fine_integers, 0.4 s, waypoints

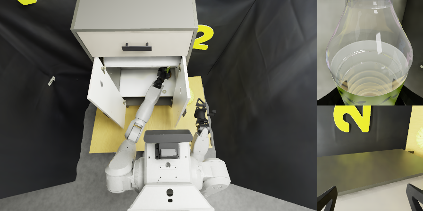R 445 -257 542, 94 -3 -34, -34 -3 -94, 89. L 821 -45 428, 89 -37 -26, -39 -92 0, 58. Camera 60 31 1607, 33 0 -94, -2 -100 -1
44515,-25711,54235,-14761,14564,-10698,8891,82073,-4459,42826,22693,-4517,17464,5798

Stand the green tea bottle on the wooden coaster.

44415,-25714,54433,-14761,14564,-10699,8960,82081,-4458,42854,22680,-4516,17480,8396
